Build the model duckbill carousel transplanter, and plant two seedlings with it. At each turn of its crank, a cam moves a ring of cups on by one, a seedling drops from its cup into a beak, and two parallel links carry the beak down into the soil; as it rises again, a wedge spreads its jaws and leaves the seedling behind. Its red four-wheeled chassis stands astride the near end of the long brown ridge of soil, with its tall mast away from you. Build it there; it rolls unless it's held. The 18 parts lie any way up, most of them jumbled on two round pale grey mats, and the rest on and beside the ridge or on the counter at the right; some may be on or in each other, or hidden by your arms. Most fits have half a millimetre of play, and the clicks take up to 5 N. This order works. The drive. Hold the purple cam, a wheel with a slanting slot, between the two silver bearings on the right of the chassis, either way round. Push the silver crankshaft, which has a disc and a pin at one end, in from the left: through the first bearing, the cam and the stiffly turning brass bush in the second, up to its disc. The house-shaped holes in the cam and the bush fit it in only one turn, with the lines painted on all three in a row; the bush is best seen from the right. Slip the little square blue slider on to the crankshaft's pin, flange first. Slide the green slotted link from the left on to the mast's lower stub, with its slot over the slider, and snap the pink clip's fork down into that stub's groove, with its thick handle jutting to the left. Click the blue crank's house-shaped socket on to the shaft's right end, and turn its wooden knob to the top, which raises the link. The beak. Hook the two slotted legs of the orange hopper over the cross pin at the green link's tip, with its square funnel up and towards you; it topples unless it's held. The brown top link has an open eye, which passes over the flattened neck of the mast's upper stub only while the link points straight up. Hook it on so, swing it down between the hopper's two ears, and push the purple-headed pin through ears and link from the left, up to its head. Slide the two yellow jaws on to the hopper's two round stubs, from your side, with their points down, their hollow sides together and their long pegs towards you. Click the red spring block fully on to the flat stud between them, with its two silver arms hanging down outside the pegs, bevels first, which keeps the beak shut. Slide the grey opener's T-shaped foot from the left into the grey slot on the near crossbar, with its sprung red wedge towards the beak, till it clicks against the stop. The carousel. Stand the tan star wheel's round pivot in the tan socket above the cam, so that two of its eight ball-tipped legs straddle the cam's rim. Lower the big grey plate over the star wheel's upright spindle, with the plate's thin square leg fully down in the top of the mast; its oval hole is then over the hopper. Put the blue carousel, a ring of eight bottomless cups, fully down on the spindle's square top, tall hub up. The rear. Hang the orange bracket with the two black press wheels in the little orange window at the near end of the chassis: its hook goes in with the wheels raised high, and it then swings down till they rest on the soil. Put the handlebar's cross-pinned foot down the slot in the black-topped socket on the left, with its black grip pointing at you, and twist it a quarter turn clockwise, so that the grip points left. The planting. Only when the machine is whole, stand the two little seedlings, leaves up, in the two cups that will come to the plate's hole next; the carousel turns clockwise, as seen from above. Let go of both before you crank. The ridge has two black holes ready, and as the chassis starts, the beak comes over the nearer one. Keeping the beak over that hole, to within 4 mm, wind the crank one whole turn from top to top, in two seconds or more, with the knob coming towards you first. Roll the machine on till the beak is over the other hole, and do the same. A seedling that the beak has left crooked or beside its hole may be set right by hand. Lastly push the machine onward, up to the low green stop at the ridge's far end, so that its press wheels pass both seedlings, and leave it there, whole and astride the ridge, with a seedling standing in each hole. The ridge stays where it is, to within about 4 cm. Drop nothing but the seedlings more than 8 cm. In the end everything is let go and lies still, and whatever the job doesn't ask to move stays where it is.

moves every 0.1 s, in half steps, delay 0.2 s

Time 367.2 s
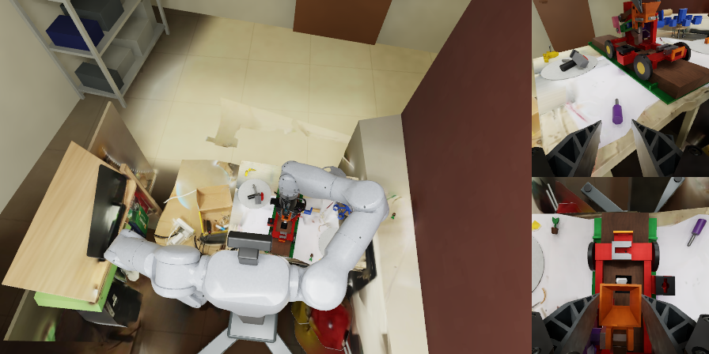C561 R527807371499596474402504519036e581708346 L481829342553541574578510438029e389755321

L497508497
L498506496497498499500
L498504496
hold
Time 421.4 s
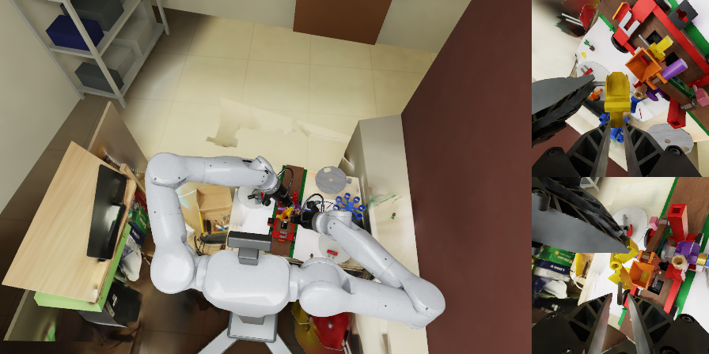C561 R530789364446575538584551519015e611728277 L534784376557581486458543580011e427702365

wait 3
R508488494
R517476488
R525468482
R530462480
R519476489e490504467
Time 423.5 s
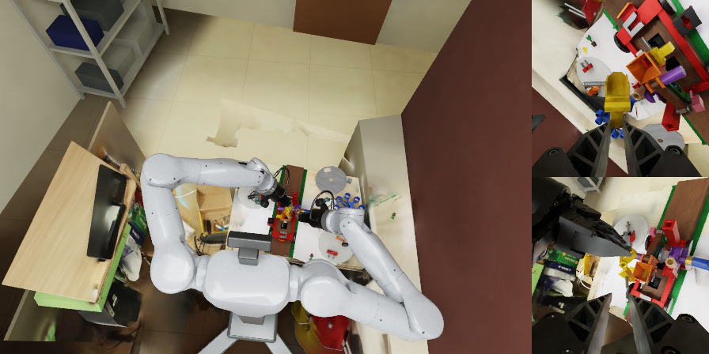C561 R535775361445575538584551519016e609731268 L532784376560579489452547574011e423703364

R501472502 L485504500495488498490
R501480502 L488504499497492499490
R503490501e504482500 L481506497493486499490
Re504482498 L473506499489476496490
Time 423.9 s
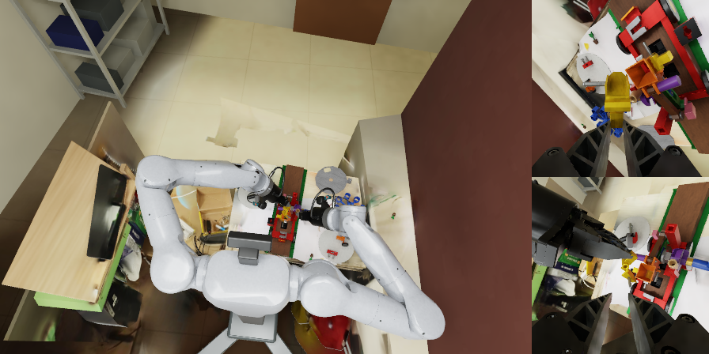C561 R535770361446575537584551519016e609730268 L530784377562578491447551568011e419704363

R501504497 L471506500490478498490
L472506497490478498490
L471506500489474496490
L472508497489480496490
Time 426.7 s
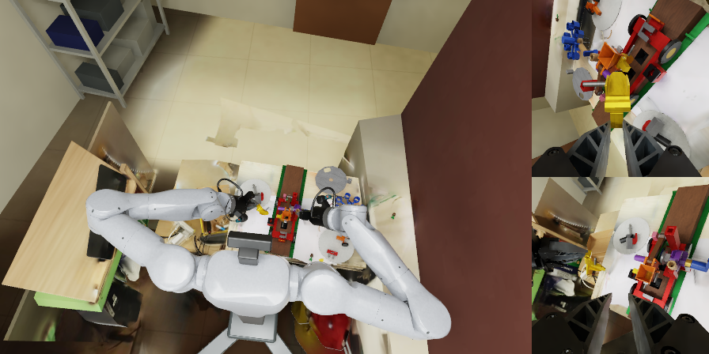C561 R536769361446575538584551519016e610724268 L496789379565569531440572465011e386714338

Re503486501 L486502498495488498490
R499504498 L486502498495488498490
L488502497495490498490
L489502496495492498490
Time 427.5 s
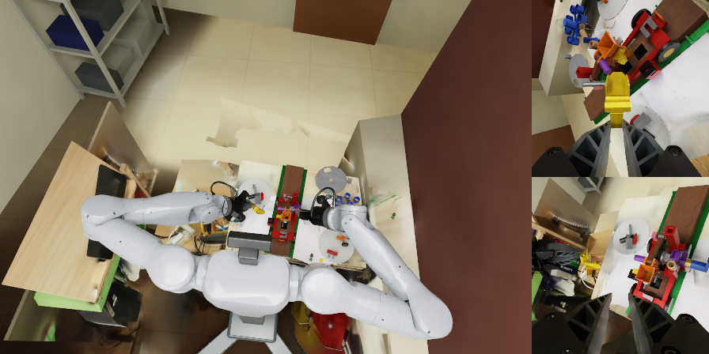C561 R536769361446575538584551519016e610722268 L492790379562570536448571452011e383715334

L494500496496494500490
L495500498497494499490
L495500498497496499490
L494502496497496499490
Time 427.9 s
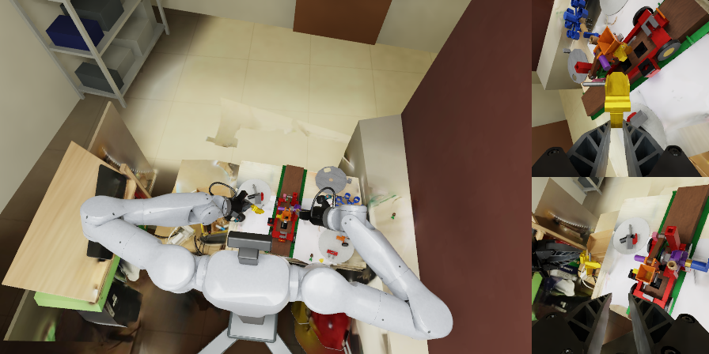C561 R536769361446575538584551519016e610722268 L490790379560571538450570449011e383716333

L493500499497494499490
Re500488500 L495500498497494497490
Re500488500 L495500498497494497490
R501504497 L492500497497494499490
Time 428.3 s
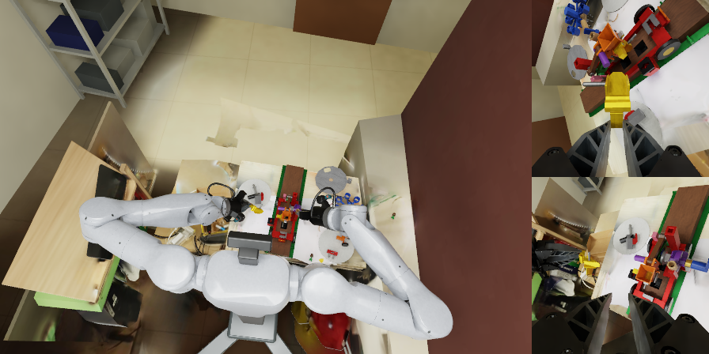C561 R536769361446575538584551520016e610722268 L489790379559571538452569446011e382716332

L495500498497494499490
L497500497
hold
hold
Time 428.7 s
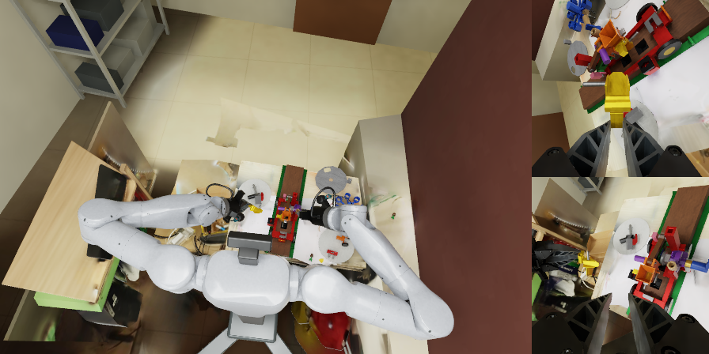C561 R536769361446575538584551519016e610721269 L488790379558571540455569443011e381716331

hold
hold
hold
R496500500e502500504
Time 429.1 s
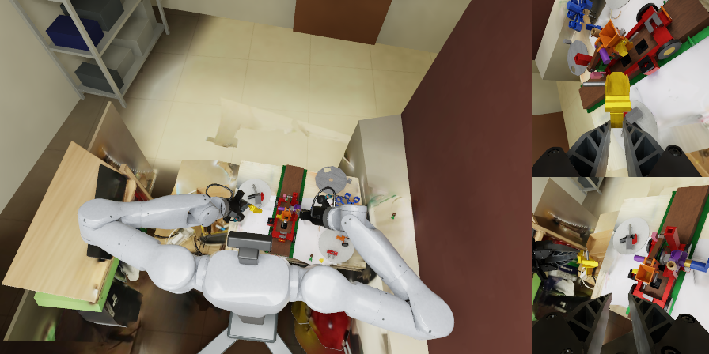C561 R536769361446575538584551519016e610720269 L488790379558571540455569443011e381716331

R483500501502492499500e505498515
R467498499502484499500e509494535
R452496500504476498500e510488552
R442498498505470496500e511480569
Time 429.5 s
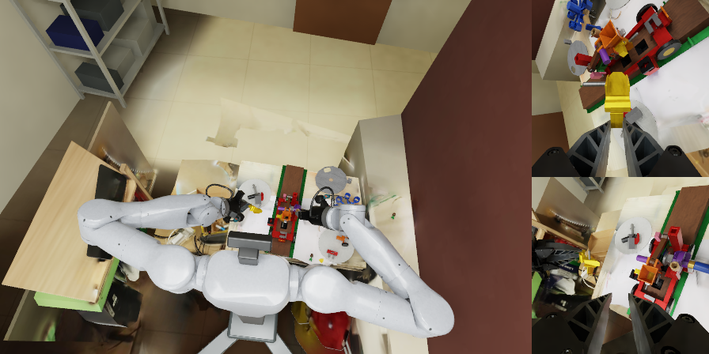C561 R533769361445575536583551522016e611720271 L488790379558571540456569443011e381716331

R433502493506464493500e509472584
R430508485504458489500e503464595
R429514475501456487500e496454603
R438516473505452482500e486438605
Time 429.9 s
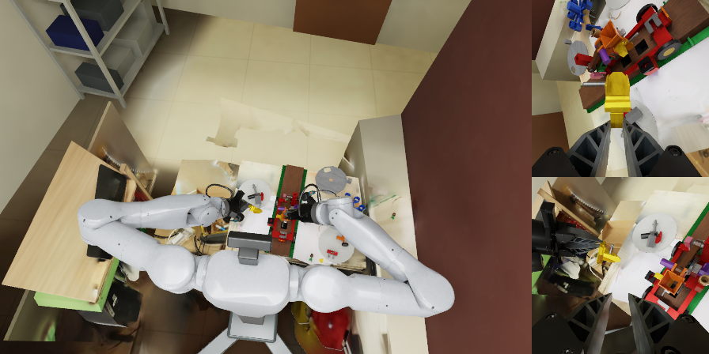C561 R522769360440576526578547542016e612715285 L488790379558571540456569443011e381716331

R449522470505450478500e472426604
R466530467503452472500e461418603
R483538466503452468500e447410596
R501542467502454464500e433404585
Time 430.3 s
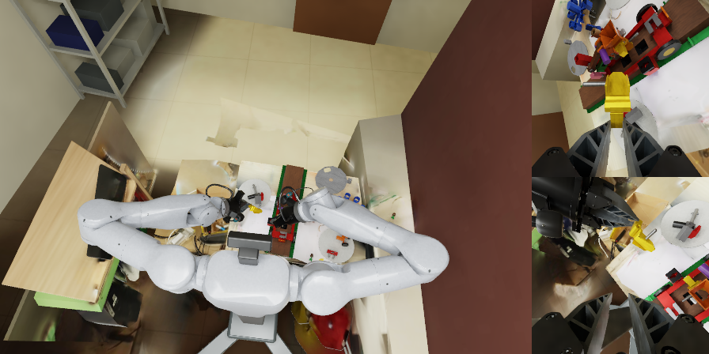C561 R510773353445583507564537567016e609703305 L488790379558571540456569443011e381716331

R523544472502458460500e421402573
R542542481502462455500e411402560
R559536489501466453500e404406545
R572528499501470453500e402412531
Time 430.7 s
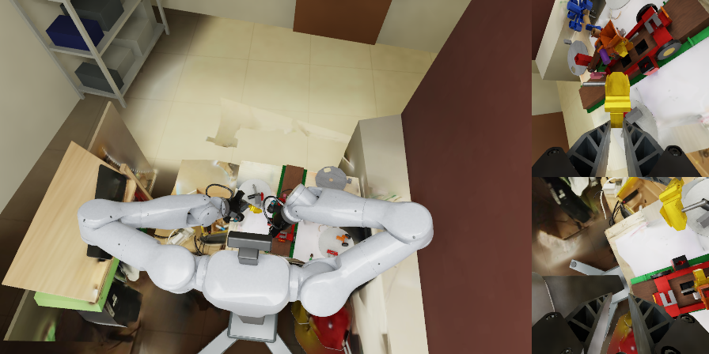C561 R511782347467594493548523585016e596685321 L488790379558571540456569443011e381716331

R579518506502474455500e403422517
R582510512503480457500e405432508
R580502517504484461500e410442501
R572494518504488465500e421454496
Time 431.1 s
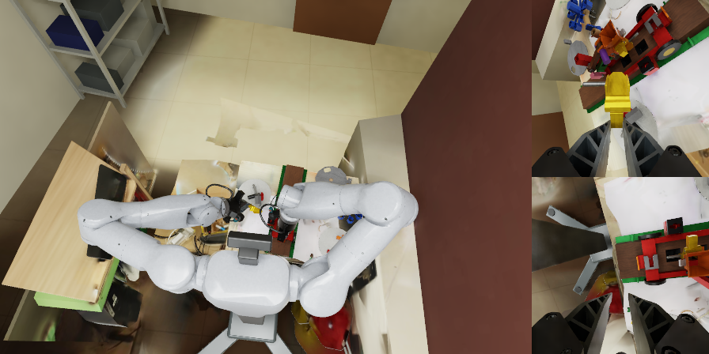C561 R525787346499599489535511593016e577669327 L488790379558571540456569443011e381716331

R560490517505492472500e436466494
R546490514504494479500e453476493
R528492509501496487500e472486495
R511496506502498495500e488494497
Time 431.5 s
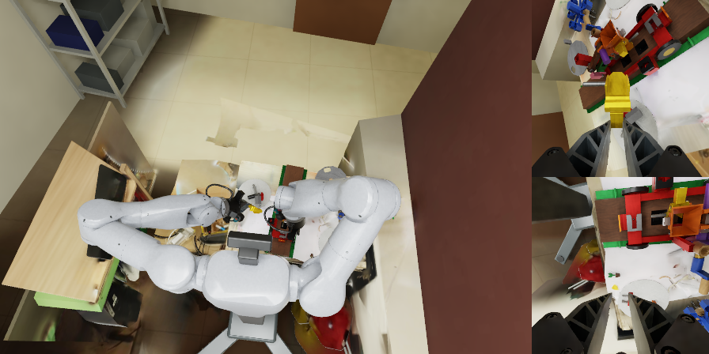C561 R538786349521597492529502596016e563661327 L488790379558571540456569443011e381716331

R506498504
hold
hold
hold
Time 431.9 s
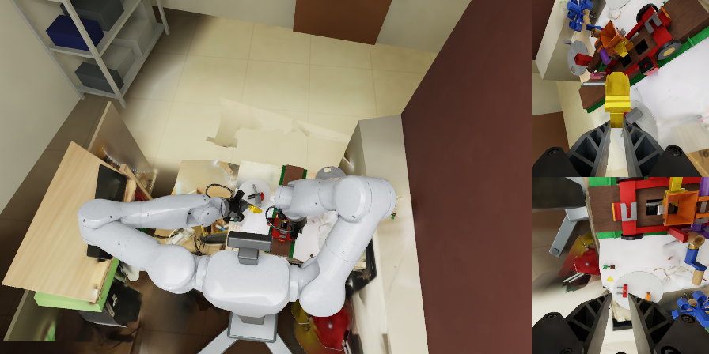C561 R541786350525597493528500596016e560659327 L488790379558571540456569443011e381716331

hold
L500500500503508503490
L502500499506516504490
Re464486494 L500502500511522506490
Re456482494 L498502501515528509490
R506498499 L500502500515532509490
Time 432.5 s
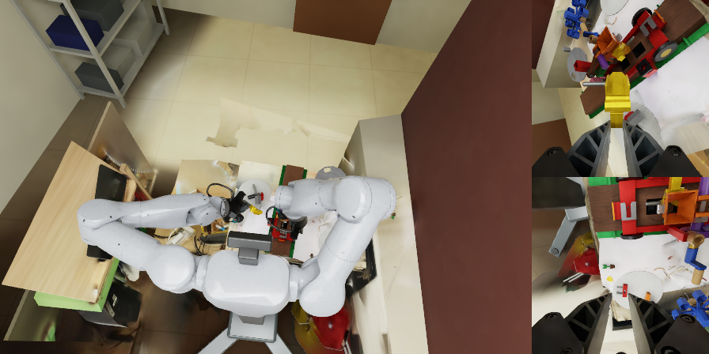C561 R540786350524597493528500596016e560659326 L489790378561570537450570449011e381716331

L499500503516532511490
L499502503516532511490
Re465490496 L501502502515532509490
Re463488495 L501502502515532509490
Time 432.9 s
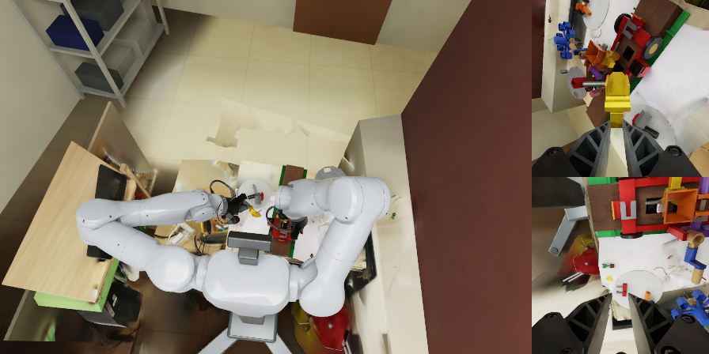C561 R541786350525597493528499596016e555657325 L489790377564571530435571471011e381715331

R503498503 L501500502516534511490
R497512503499500498500 L501500502512526508490
R494522507499498498500 L502500504509518505490
R493528508498496496500 L501502502509516505490
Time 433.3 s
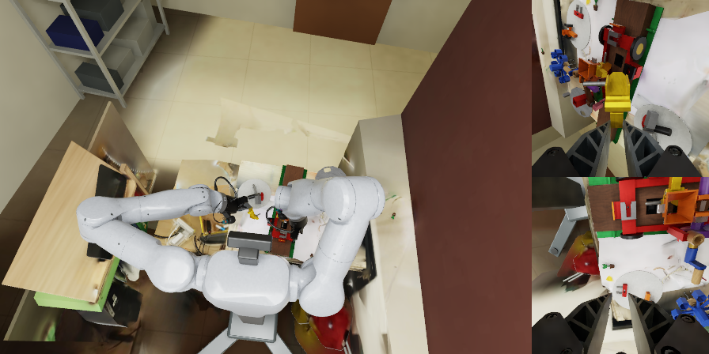C561 R541786350525596493528499596016e552657326 L490790377566572522427568496011e382713332

R491530509497496499500 L501502502509516505490
R494522505 L500502500503510503490
R494522507499496498500e469510518 L501500502503508503490
R493526510e463514521 L501500502505508502490
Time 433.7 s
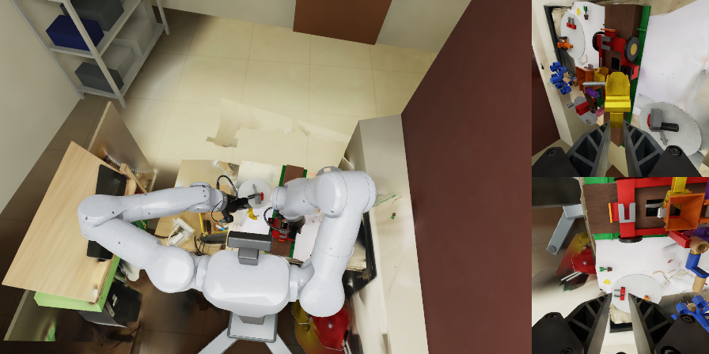C561 R540791351527596493526500597016e549660331 L490790377566573518425566508011e383713333

R493528510498496496500 L501500502505510502490
R493530510498496496500 L500502500503510503490
R493530510499496498500 L501502502503510503490
R493530508499496498500 L501502502506510504490
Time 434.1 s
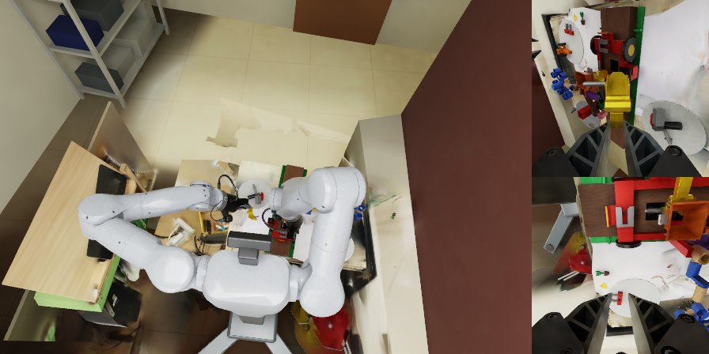C561 R539795353529595493524500597016e545663335 L490790376566573516425564515011e383712334

R491530509499496498500 L499502503506510504490
R491530509498496496500 L500500500503510503490
R492530510 L501500502506510504490
R494528511499496498500 L501500502506512504490
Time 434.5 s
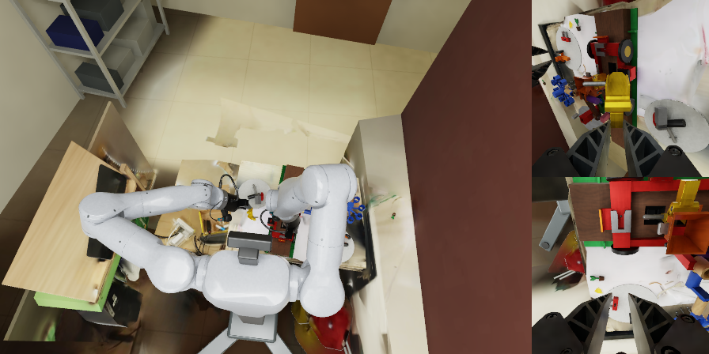C561 R538801355531595494522500598016e541668340 L490790376566574514425562523011e384712335

R494526511499496498500 L502500499503512503490
R494526511499496498500 L501502502505510502490
R496524511499496498500 L501500502505510502490
R497518508 L501502502503508503490
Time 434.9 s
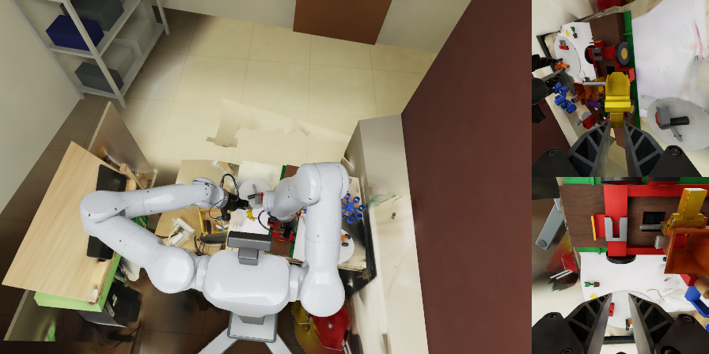C561 R537806357533594494520500598016e539672344 L491790376565575511426560531011e384711336

R500510511 L500500504503508503490
R502506514 L501500502503510503490
R500504515 L501500502506510504490
R499504513 L501500502505508502490e501506502
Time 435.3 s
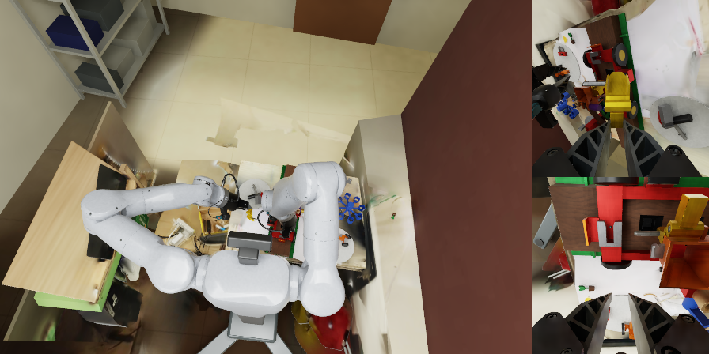C561 R536809359534594494518500598016e537675346 L491790376565576509427558537011e385711336

R501504513 L501498502505508502490e501506502
R501504513 L501500502503506503490
R500504511 L501500502503506501490
R500504509 L501500502503506501490
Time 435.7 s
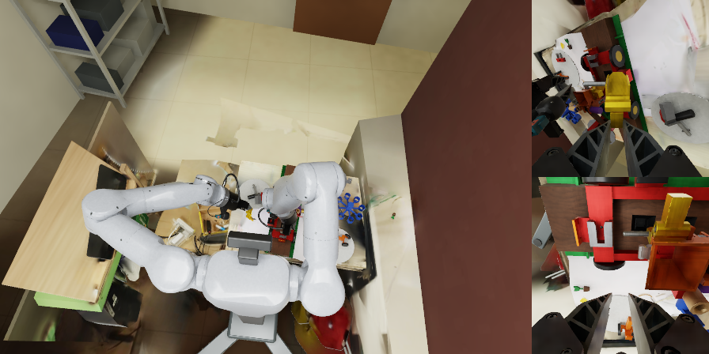C561 R537809362534594494518500598016e537676346 L491790376564577507429555544011e385711337

R499504507 L499500503503504501490
R498502505 L503500501509518505490
L503500501515530509490
L503498503515534509490
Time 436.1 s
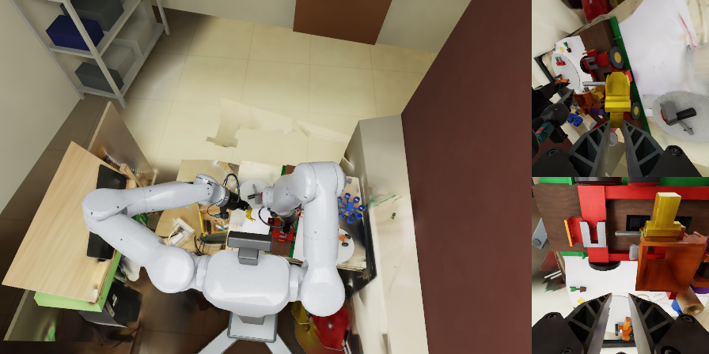C561 R537809363534594494519500598016e537677347 L491790375563577506431553549011e386711338

L504498500515534509490
L503498503517532510490
L504498500517534508490
L505498502515534509490
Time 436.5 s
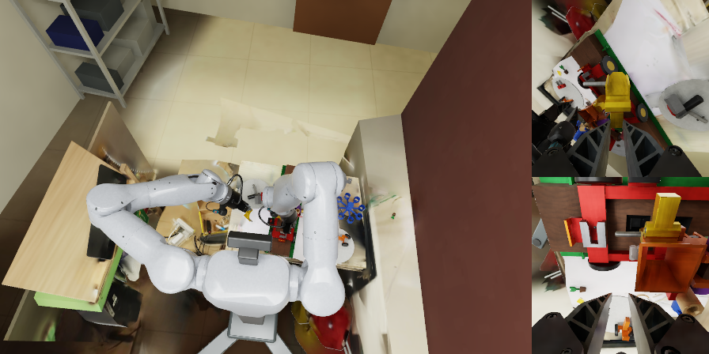C561 R537810363534594494518500598016e537677347 L491790375559581499442542570011e388709341

L503498503516532511490
L503498503517534510490
L504498500517534508490
L503498501515534509490
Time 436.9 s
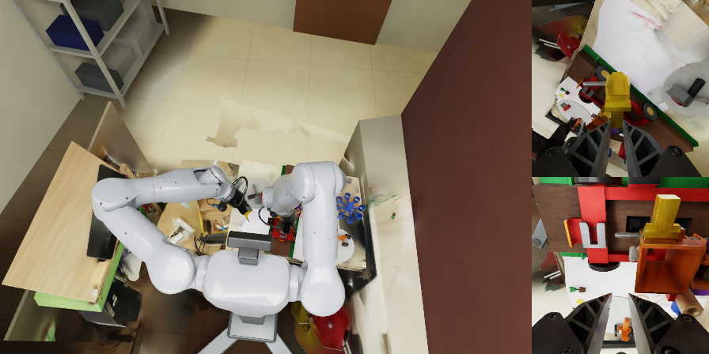C561 R537810363534594494518500598016e537677347 L492790374552585495460530587011e392707345

L502500499516534511490e529466520
L501500502516532511490e531462519
L501500502516534511490
L501500502517534510490
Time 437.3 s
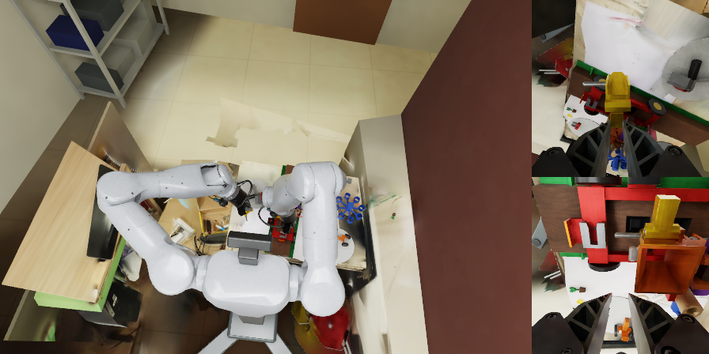C561 R537810363534594494518500598016e536677347 L493790374546589493482517597011e396702348

L503500501517534508490
L504500498515534509490
L502502499516534511490
L501500502510520507490
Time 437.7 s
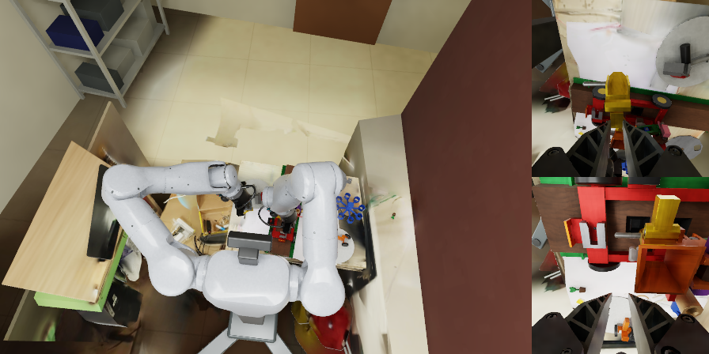C561 R537810363534594494518500598016e536677347 L493790374538592493506505600011e401697351

hold
hold
hold
hold
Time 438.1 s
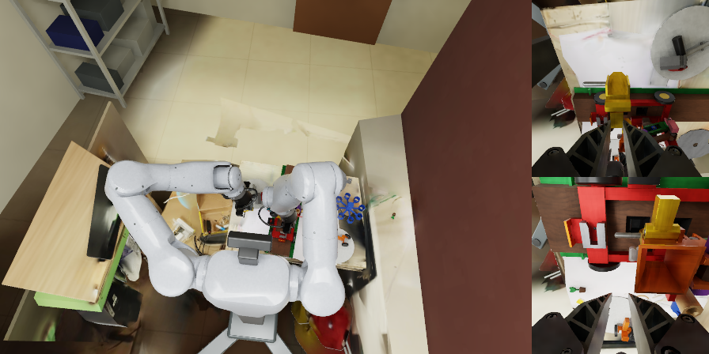C561 R537810363534594494518500598016e537677347 L493790373534594494518500598011e405694352

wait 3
R511504495500500500514
R521508488500502500514
R526508484501502502508
R526510484
R520508487
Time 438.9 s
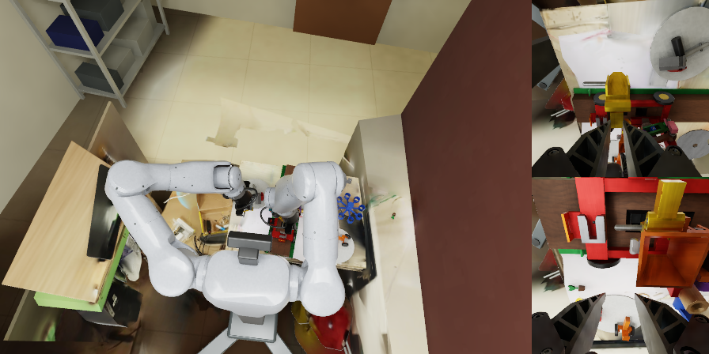C561 R539810363534594494519499598029e538677347 L493790374534594494518500598011e405694353

R520508487500502500500 L507500497
R524510485501502502500 L515498493
R527510481 L520496491
R525510482501504502500 L522496490
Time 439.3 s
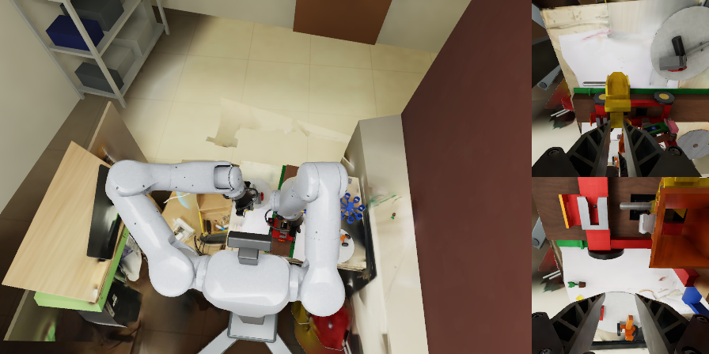C561 R544812361533594495520499598029e540677347 L494790373534594494518500598011e405694353

R525510482 L522496490
R527510481 L521496488
R523510483499502503500 L520496491
R521510484 L523498488
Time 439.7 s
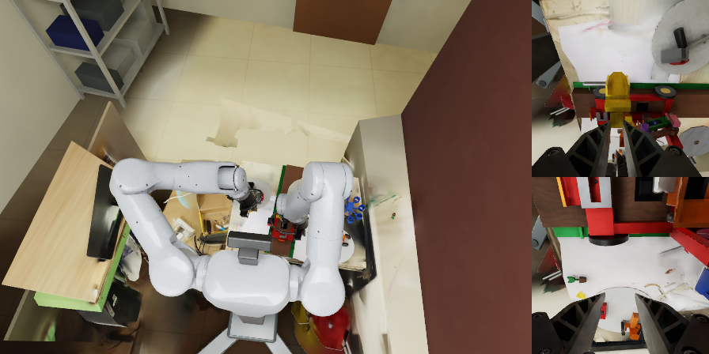C561 R549813358532595495521498598029e544677347 L498789372534594494518500598011e408694355

R523510483 L527500488
R523510483501502502500 L529502487
R523510483 L529502487
R523510483 L530502489e529490511
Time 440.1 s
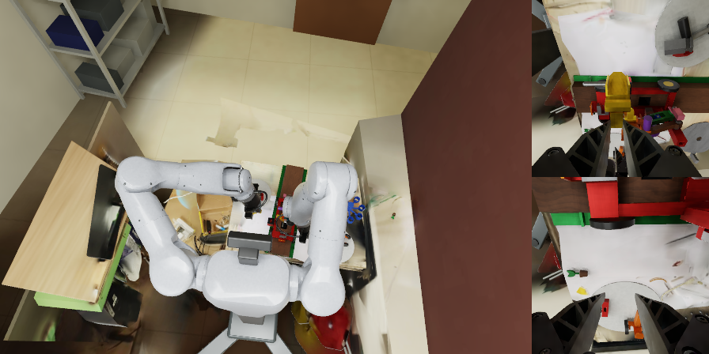C561 R553815355530595495522498597029e547678347 L503789370534594494518500598011e411694356

R523510483501502502500 L530502489e531488510
R523510483 L526504490
R519508485 L520502491
R518508486498502501500 L522504490
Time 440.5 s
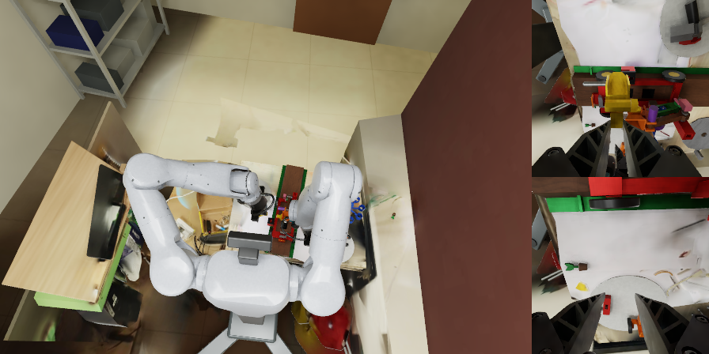C561 R558817353529596496524497597029e550678347 L508789368534594494518500598011e417693359

R519510485499504503500 L525508491
R523510483 L527510488e533496509
R525510482 L527512488e535492509
R523510483501502502500 L525512491
